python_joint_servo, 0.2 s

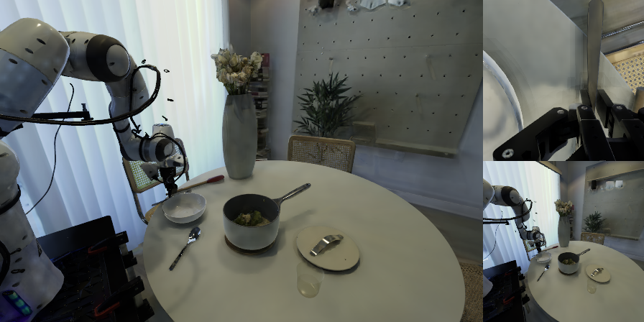R joints 31 47 7 -111 -11 158 46, 459 377 20, -2 2 -100, 0 100 2, 9. Camera 190 -574 603, 53 75 -40, 81 -58 -1
arm.servo_j([0.534, 0.829, 0.129, -1.941, -0.197, 2.759, 0.796])
arm.gripper.move(0.009)

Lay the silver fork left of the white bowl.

arm.servo_j([0.564, 0.831, 0.100, -1.938, -0.209, 2.768, 0.826])
arm.gripper.move(0.024)
